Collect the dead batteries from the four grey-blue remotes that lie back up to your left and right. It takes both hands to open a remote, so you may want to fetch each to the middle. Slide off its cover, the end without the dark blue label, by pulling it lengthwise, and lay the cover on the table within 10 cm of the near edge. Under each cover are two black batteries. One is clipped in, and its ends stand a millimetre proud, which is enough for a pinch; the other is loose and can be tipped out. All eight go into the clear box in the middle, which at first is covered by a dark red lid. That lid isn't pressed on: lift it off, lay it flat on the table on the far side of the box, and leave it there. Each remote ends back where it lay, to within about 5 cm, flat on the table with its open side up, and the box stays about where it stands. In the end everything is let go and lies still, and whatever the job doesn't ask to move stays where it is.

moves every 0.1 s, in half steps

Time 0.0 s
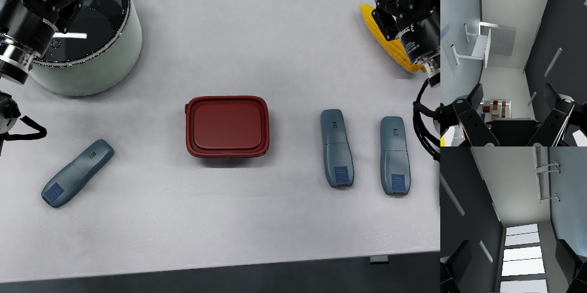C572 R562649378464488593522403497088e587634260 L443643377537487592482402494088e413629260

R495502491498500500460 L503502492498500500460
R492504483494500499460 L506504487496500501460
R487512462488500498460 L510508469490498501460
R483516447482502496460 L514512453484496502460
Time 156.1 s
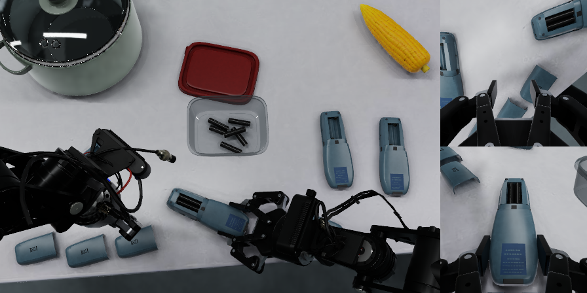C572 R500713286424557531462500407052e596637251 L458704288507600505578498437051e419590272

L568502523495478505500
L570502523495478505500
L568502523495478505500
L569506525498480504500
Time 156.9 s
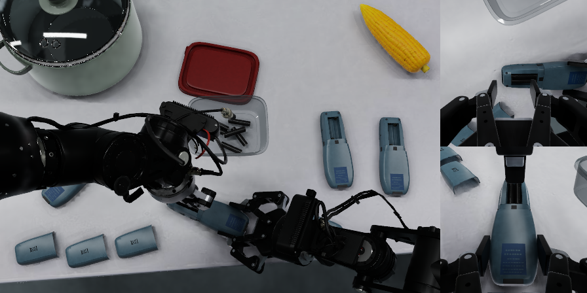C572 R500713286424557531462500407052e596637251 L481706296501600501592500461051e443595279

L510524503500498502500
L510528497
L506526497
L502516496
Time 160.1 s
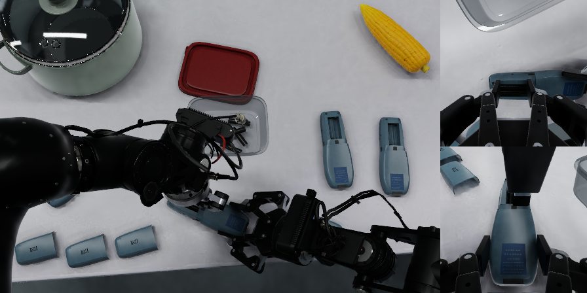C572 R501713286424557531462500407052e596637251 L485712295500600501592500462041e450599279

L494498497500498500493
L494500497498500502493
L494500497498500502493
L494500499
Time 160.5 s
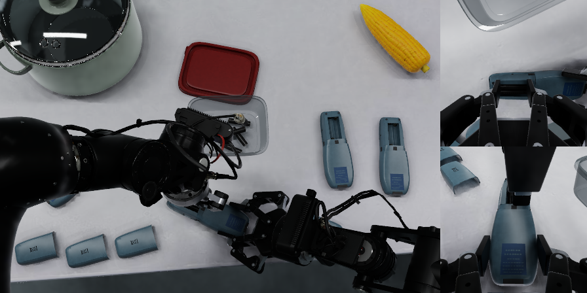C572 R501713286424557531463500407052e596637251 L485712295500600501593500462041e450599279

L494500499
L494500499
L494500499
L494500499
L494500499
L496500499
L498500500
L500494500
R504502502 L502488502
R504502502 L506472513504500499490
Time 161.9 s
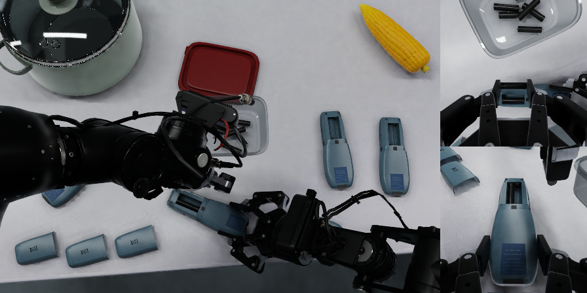C572 R501713286424557531462500407052e596637251 L490701305506599516593501462041e449591279

L529476574530500488490e504490499
L522488551521500491504e508496499
L523494553523500491500
L530496562526500489490
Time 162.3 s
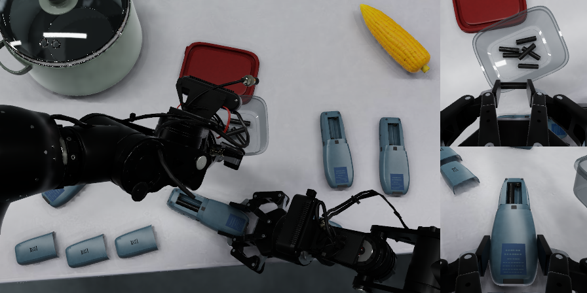C572 R501713287424557531462500407052e596637251 L494699318513593534593501463041e449591279

L524500545519500492490
L516516534513500496504
L514528532509500495500
L512528530509500495490
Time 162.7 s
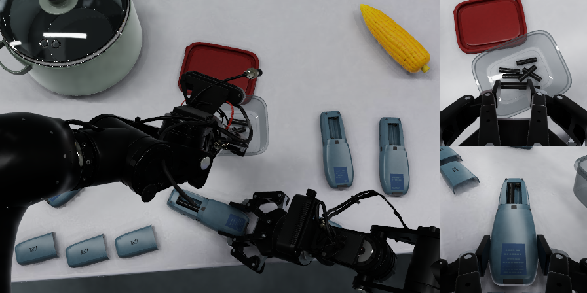C572 R501713287424557531462500407052e596637251 L497702326516589542593500463041e451597279

L508516517504502497490e494530501
L505516509502502498504e490530501
L501518510
L496518512500498500490
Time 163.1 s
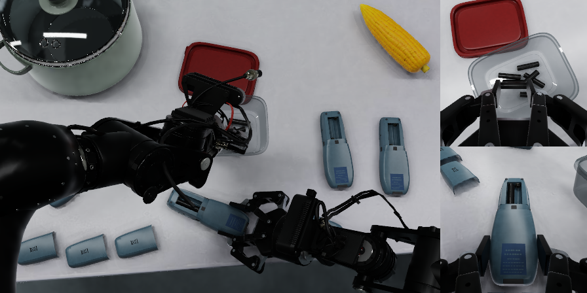C572 R501713287424557531462500407052e596637251 L498705328517588544593500463041e451602279

L501516506
L503514504500500500504
L503514504
L505514505500500498490e492526497
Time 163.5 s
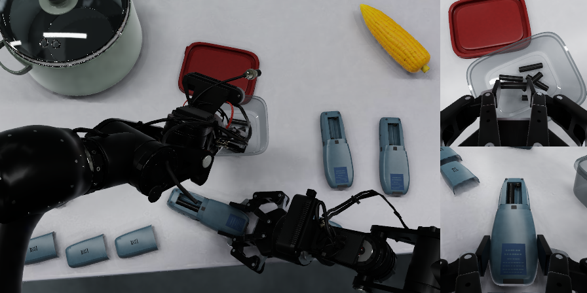C572 R501713287424557531462500407052e596637251 L498708329517588543593501463041e452605278

L503514504e488528496
L499508504500498498504
L493502507
L494500503500498500490
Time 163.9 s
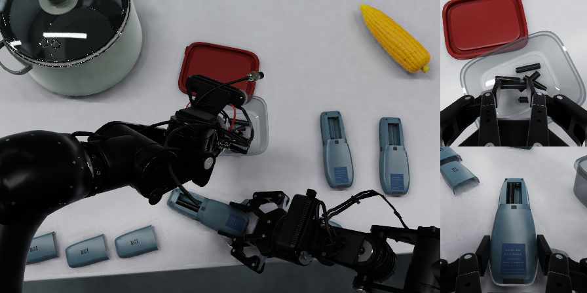C572 R501713287424557531462500407052e596637251 L499709329518588543593500462041e451608278

L494500503
L494500503500500500504
L494500503
L496500503500500500490
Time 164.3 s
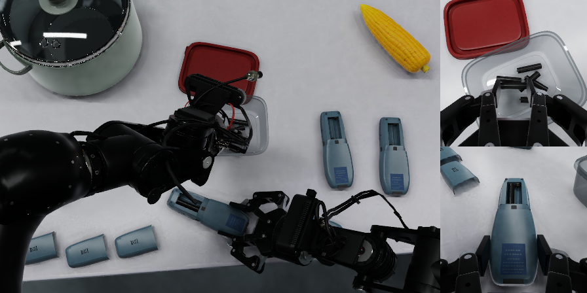C572 R501713287424557531462500407052e596637251 L499709330518588543593500462041e450608278

hold
L498500502500500500504
hold
L500500500500500500490
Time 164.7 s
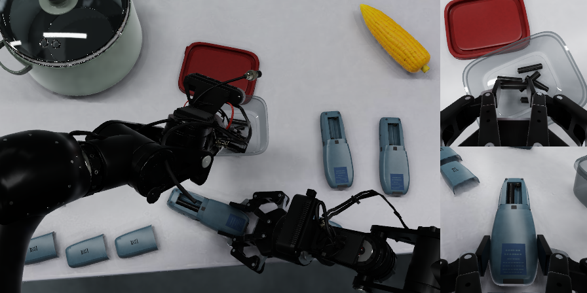C572 R501713287424557531462500407052e596637251 L498709330518588543593500463041e450608278

hold
L500500500500500500504
L500500500500500500520
L500500500500500500519
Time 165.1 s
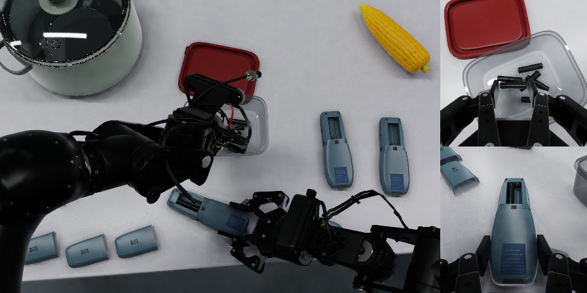C572 R501713287424557531462500407052e596637251 L498709330517588543593500463052e450607278

R502494500498500502490 L498490500500500500513
R502488500494500501490 L494480497
R498474500487500504490 L489456495
R492458499483502508490 L485438494
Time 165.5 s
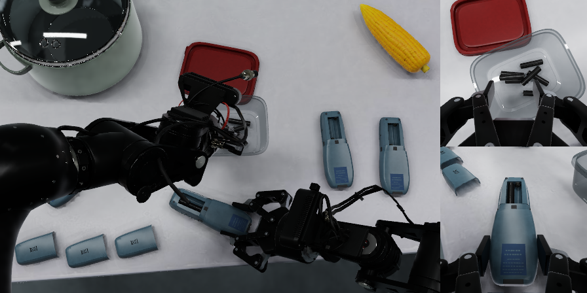C572 R502711286424559527461493408052e598635251 L496705328517589542593500462059e447603279

R492454503483504510490 L473432490504498499500e451446502
R493458505483506510490 L464436485506498497500e446446497
R495470505487504508490 L470454486
R497472508485508510490 L460466485506498499500
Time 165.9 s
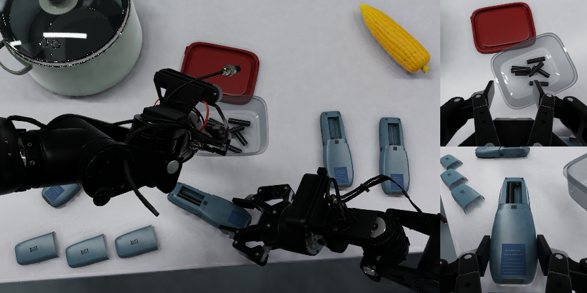C572 R502705287422558523458479412052e600632251 L489694325518587545593500463059e438593278

R501472510478514511490 L447472475508498497500
R499476508485510510490 L456480478506500497500
R497476508482510512490 L454484480508498497500e481464490
R499472510476514515490 L447484475510498497500e479460489
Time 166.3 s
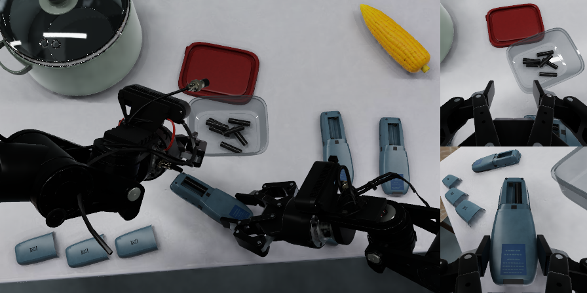C572 R502701289420556522452462421052e601632251 L479691320519584551593500464059e430588276

R501478510485510510490 L458490479
R501480508485510510490 L458490479506498497500
R500472512476516513490 L449488475511498495500
R501480510485510510490 L458494479e489480493
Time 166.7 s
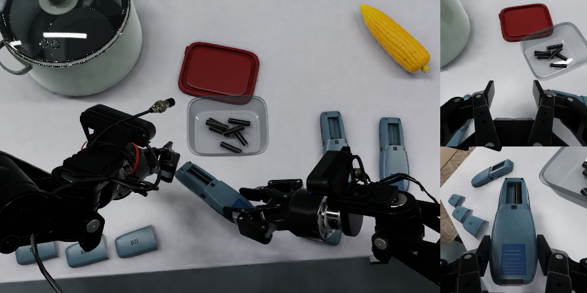C572 R503698291419554522448448432052e602631250 L469689315520581555594501466059e424585274

R501478508485510510490 L462496479504498499500e493482493
R500472512476516513490 L457490476508502497500
R502468516472518517490 L444492469509498495500
R502470514472518517490 L441492470508496497500
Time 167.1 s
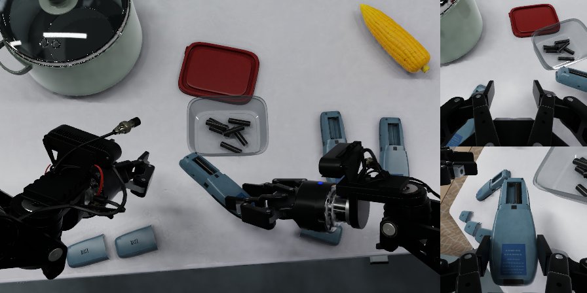C572 R504693294417551522446432450052e603631248 L460688310521577560594501465059e419582271

R504474517474520515490 L444494469506498497500
R502476516474520517490 L445494471506498497500
R498482516474518517490 L447494473506496497500
R497488520474518517490 L451494474506496497500e440512462
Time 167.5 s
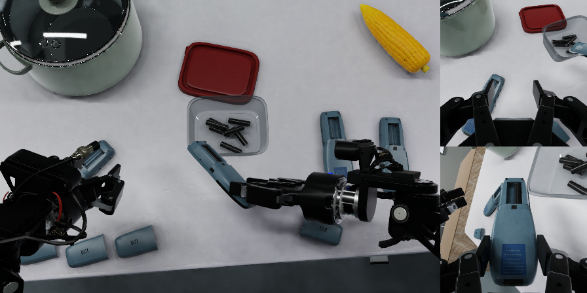C572 R506690297415547524448419473052e604632247 L449686304523573564594501466059e412582267

R495488520473518519490 L453496474506496497500e433516455
R494488517473518519490 L453496476506494497500
R494490517473518519490 L456494478506496497500
R493490519473518519490 L458494479506498497500e450508451
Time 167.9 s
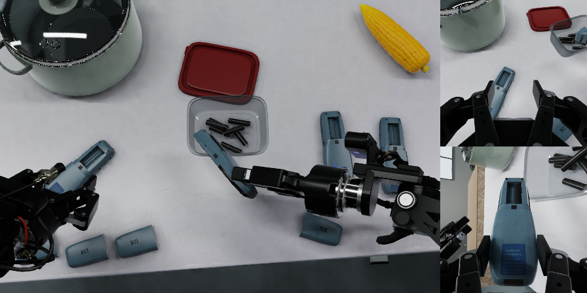C572 R506689301413541527457410498052e603634246 L441685300523569568594501467059e402584259

R493490519471518519490 L462496481506498497500e447510443
R492490519473518519490 L460496483504494497500
R493490519473518519490 L466494486504496499500
R494490517473518519490 L467494488506498499500e466504449
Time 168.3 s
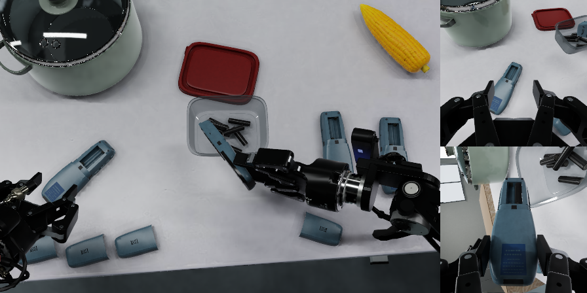C572 R506688305412536531470407522052e602636245 L434684296524567571595501468059e394585250

R493490519474520517490 L469496488506498499500e465508443
R494492517472518517490 L465496488504496499500
R494490517473518519490 L473496489504498499500
R495490520473520519490 L477494491
